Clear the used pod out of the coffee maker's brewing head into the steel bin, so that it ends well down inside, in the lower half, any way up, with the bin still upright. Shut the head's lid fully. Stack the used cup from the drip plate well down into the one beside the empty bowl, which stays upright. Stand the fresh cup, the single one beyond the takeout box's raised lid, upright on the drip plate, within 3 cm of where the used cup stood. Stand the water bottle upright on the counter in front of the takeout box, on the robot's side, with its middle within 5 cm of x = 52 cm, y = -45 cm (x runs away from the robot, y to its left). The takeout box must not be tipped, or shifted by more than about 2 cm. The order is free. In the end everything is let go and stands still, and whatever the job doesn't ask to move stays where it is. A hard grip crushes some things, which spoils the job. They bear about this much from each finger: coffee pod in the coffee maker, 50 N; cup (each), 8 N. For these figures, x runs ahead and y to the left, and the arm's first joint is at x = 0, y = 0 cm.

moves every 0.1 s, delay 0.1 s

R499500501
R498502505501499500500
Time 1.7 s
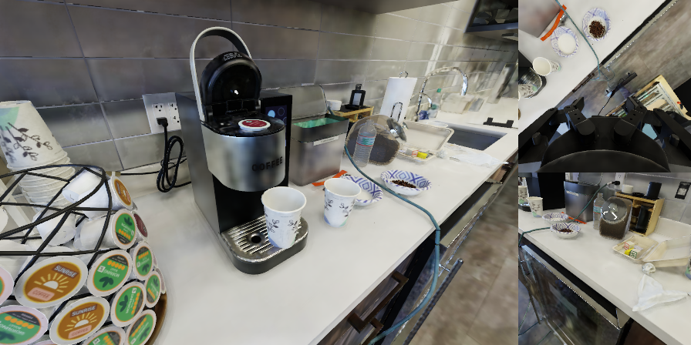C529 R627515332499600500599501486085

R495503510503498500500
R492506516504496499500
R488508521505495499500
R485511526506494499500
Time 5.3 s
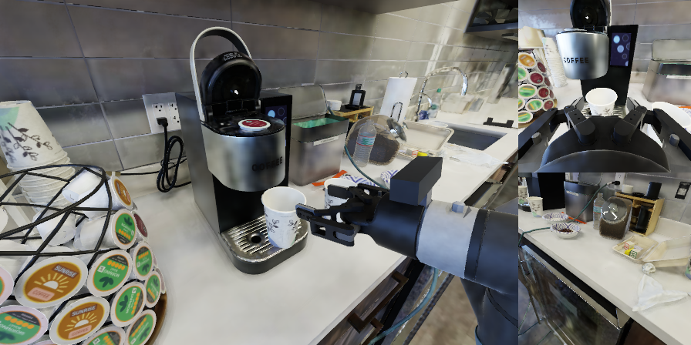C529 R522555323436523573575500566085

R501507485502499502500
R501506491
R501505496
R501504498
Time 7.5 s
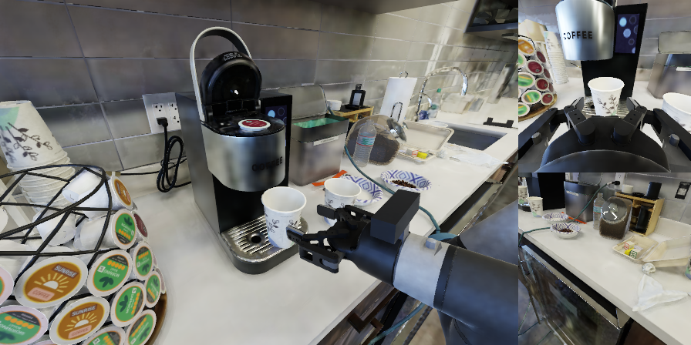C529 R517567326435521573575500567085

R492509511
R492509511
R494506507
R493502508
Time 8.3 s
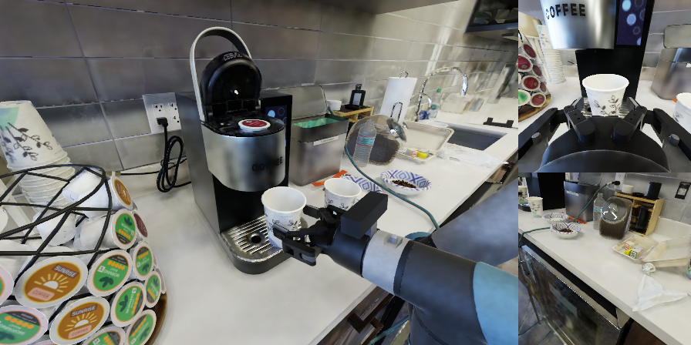C529 R512571333435521573575500567085

R488499513
R491499510
R495499505500499500494
R499499502500499500494
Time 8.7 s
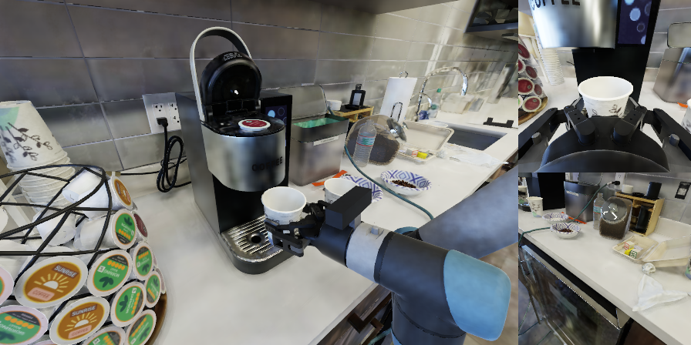C529 R509571336435521573574500567084

R500499501500500500495
R500498502
R499498501
R499498501
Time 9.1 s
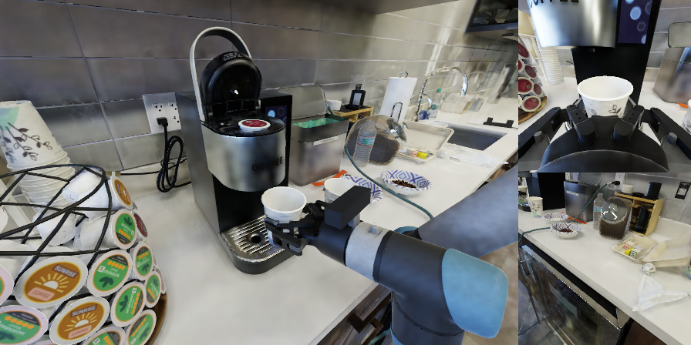C529 R509571336435521573574500567079

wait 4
R500489500
R500479500
R506481500
R512491500
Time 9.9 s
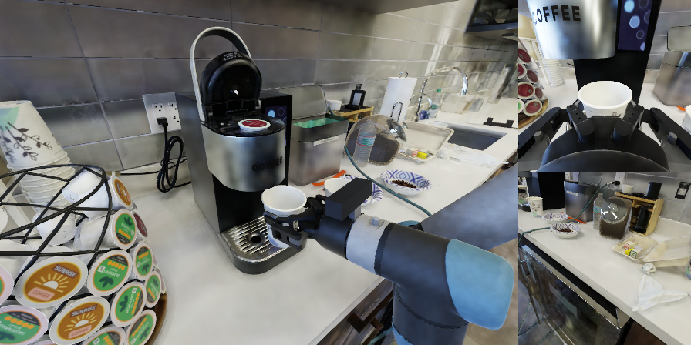C529 R509566337435521573574500567079

R515498500
R515497501
R516497501
R515497501
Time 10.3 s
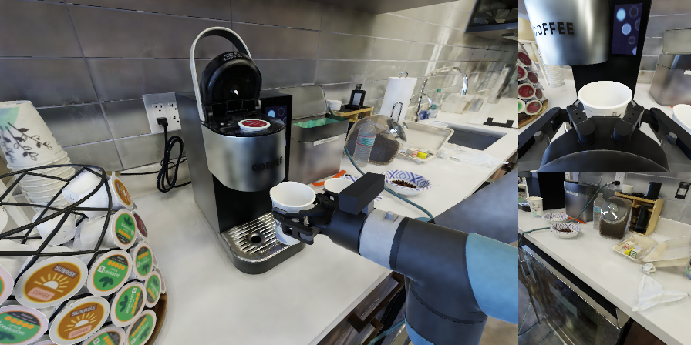C529 R514565337435521573574500567079

R515497500
R515497500
R515498500
R519486510
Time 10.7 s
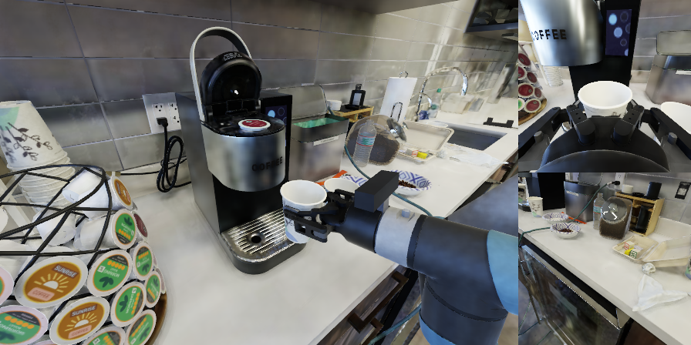C529 R519564337435521573574500567079

R524475519
R529466525
R529467524
R530468525
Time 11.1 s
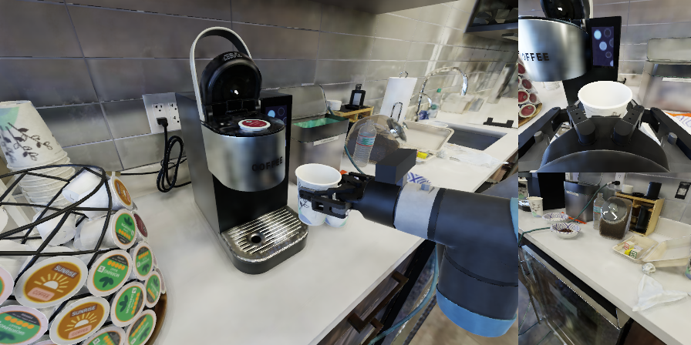C529 R528554345435521573574500567079

R530468525
R534468528
R536467531
R539467534
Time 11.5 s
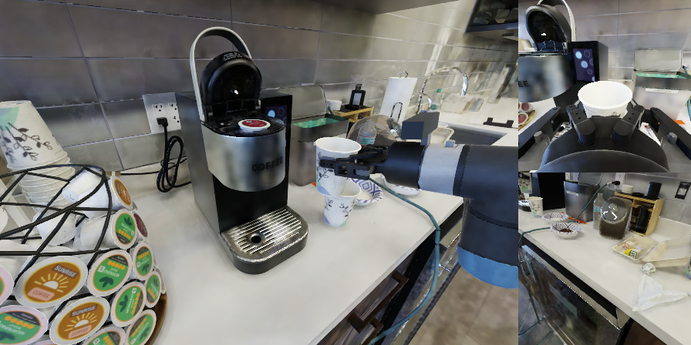C529 R540542355435521573574500567079

R539467533
R525480520
R511492508
hold
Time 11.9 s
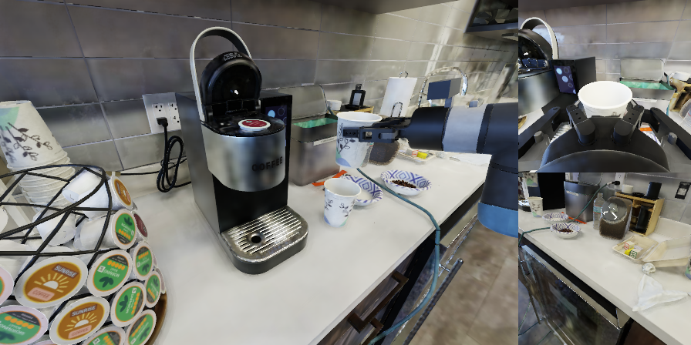C529 R550533364435521573574500567079

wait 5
R500507500
R500512500
R500517500
R500517500
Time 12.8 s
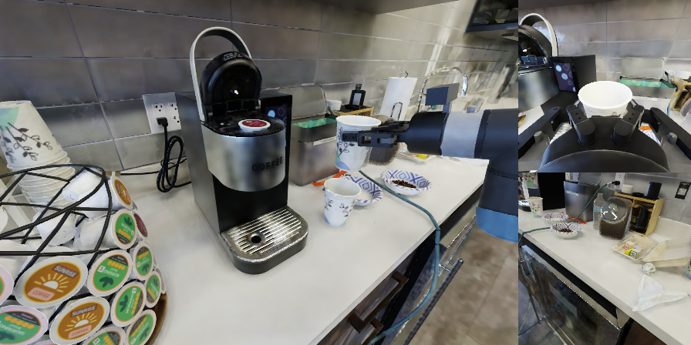C529 R550537364435521573574500567079

R500518500
R500518500
R500518500
R500518500
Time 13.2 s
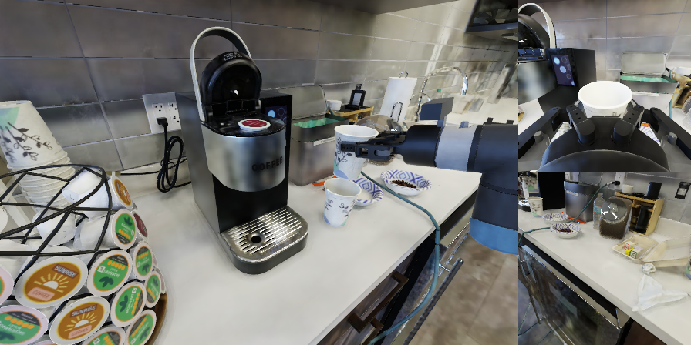C529 R550542363435521573574500567079

R500513500
R500513500
R500515500
R500519500
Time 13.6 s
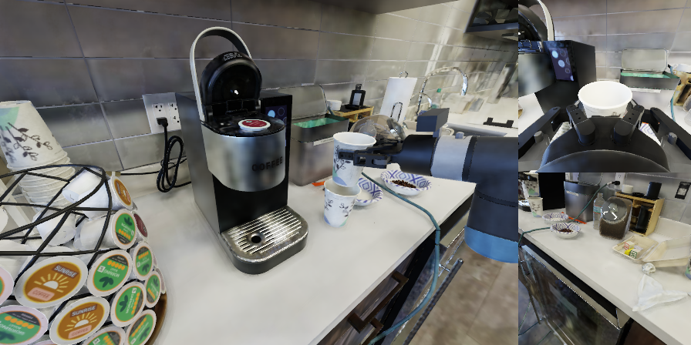C529 R550547363435521573574500567079

R500519500
R499518501
R499518501
R500518500
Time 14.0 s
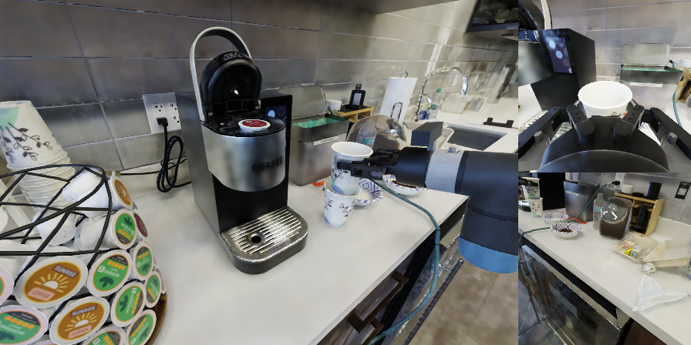C529 R550553364435521573574500567079

R500518500
R500513500
R500513500
R500513500
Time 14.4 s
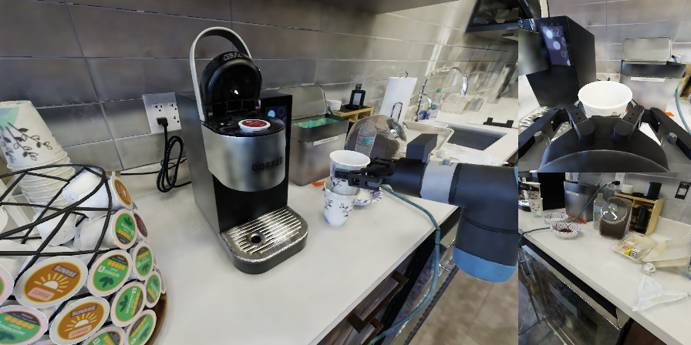C529 R550558364435521573574500567079

R500518500
R500518500
R500518500
R500518500
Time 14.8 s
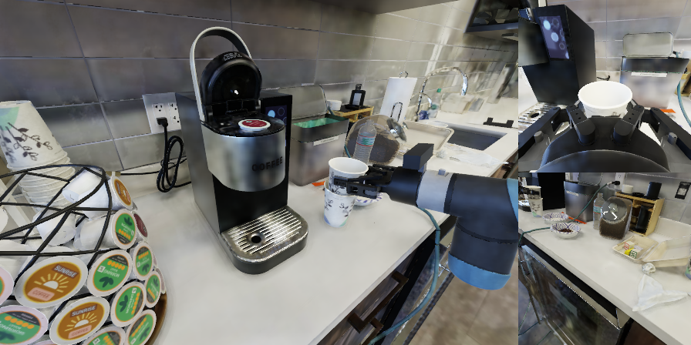C529 R550564363435521573574500567079

R499512501
R499507501
R499503501
R500503500500500500506
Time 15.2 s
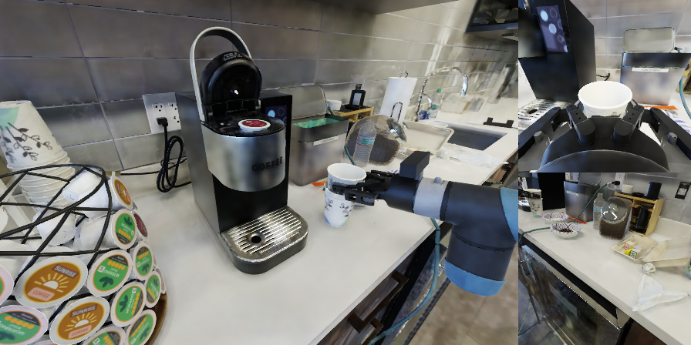C529 R550567363435521573574500567079

R500502501500500500506
R500501501500500500505
hold
hold
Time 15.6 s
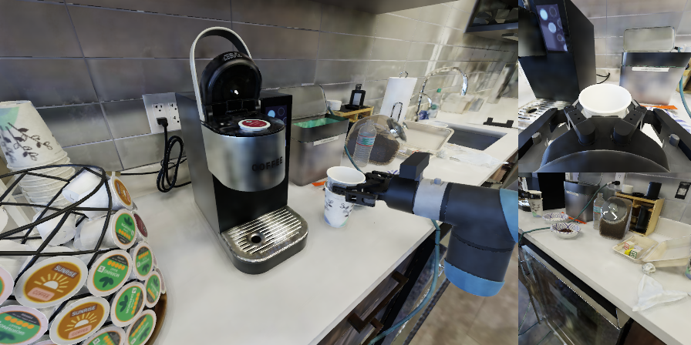C529 R550567364435521573574500567085

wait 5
R503498495
R507497491
R511496488
R511496488
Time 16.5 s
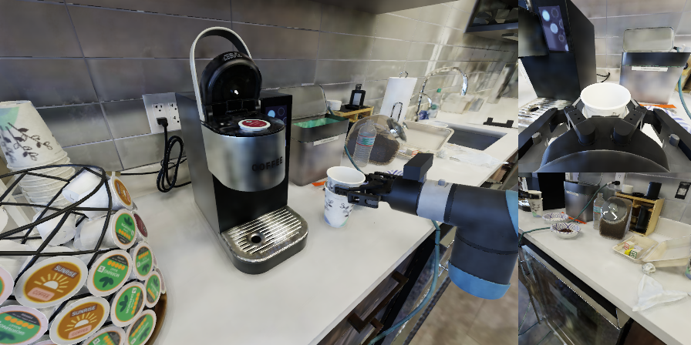C529 R552567361435521573574500567085

R511496488
R511495487
R512495487
R510495489
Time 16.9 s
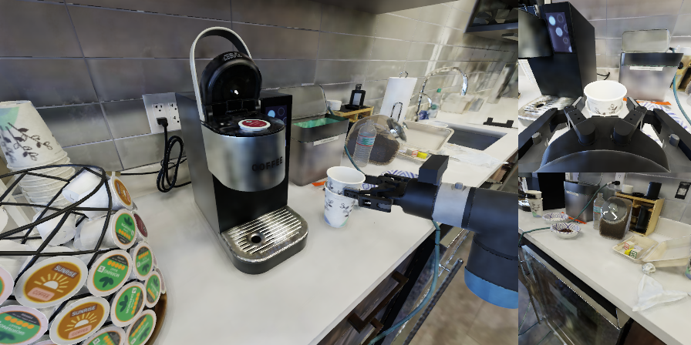C529 R556566357435521573574500567085

R510476484
R510456478499500499500
R494447473493499494500
R475453473487499489500
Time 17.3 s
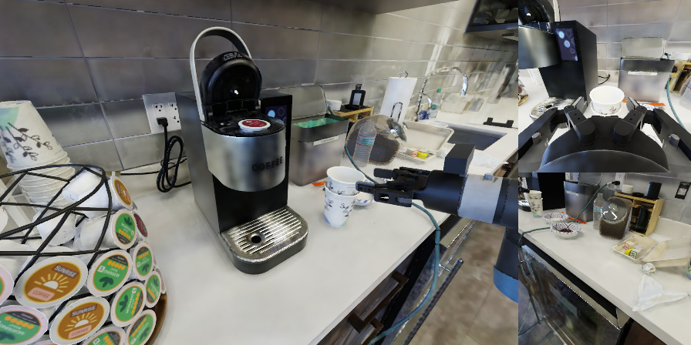C529 R558555350435525572574500567085

R460457472484499486500
R459457473485500485500
R457457473485500485500
R457457473484500486500
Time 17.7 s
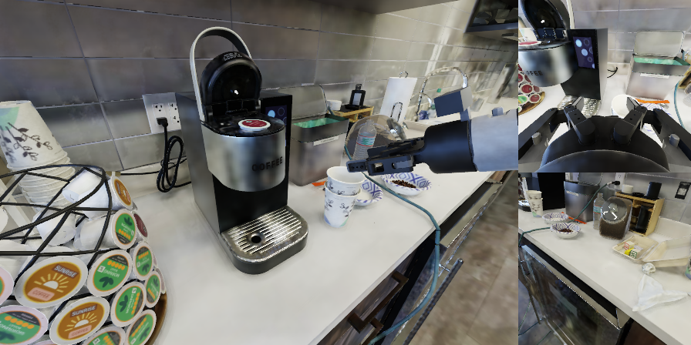C529 R543540341442551564574499568085

R456457474484499486500
R456458476484499486500
R454458479484499485500
R453459481484500485500
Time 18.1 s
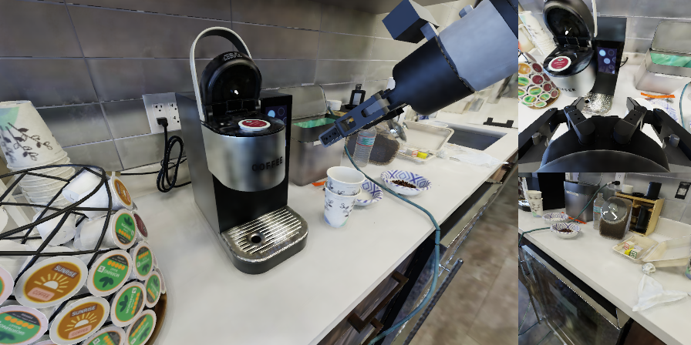C529 R526525332453573550573500569085

R452460485484500485491
R451462486484499485491
R450463489484499485486
R449464491484499485494
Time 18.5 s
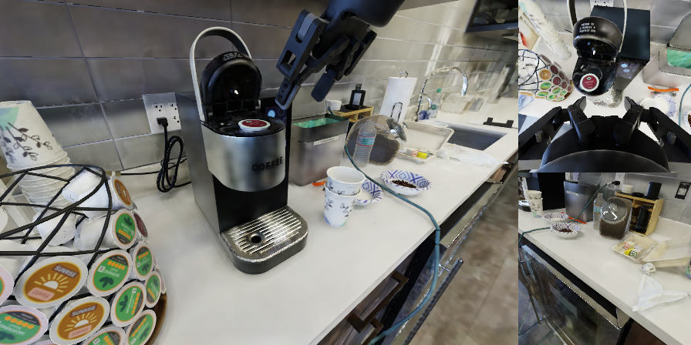C529 R508510327469589532572500569075

R467477495490500491494
R486492497496500496500
R501501498
hold
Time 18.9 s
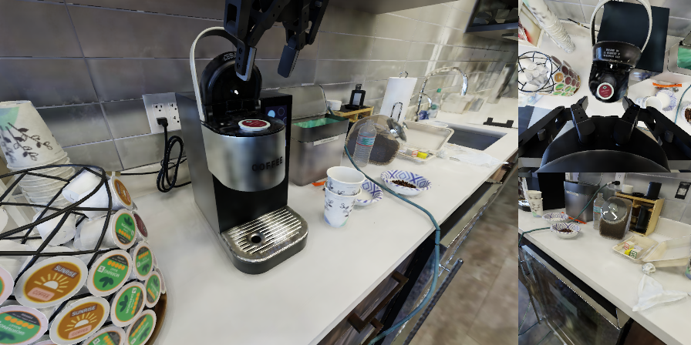C529 R500504327477594525572500569069

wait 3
R499504501
R497510504
R495514506
R494516506
R494517506
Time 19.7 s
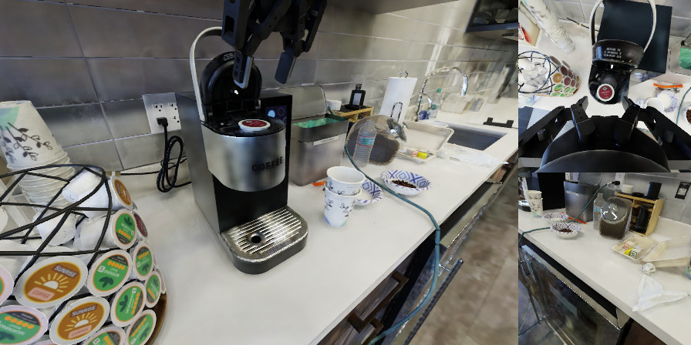C529 R498508328476594525572500569069

R495517507
R495517507
R495518507
R495519506
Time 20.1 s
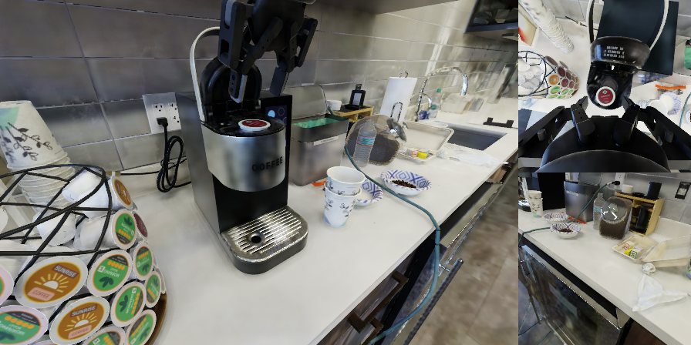C529 R497513329476594525572500569069

R495519506
R496515505
R497516504
R498517504
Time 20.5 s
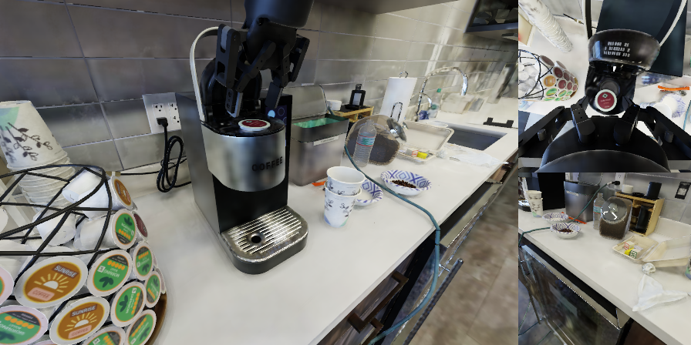C529 R495517331476594525572500569069

R498517503
R499511503
R499508502
R499506502500500500460
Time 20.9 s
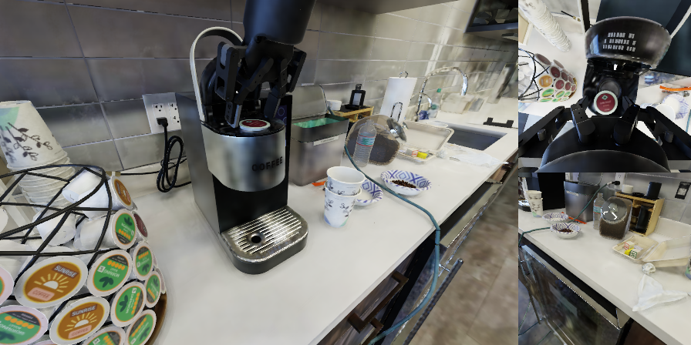C529 R495521331476594525572500569069

R499505501500500500460
R500504501499500500460
R500502501499500500473
R500502500500500500483
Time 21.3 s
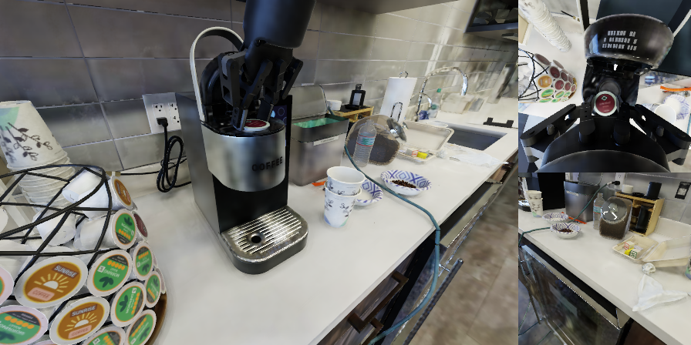C529 R495521332476594524572500569043

R500502500500500499483
R500502500500500499483
R500503501
R500502501
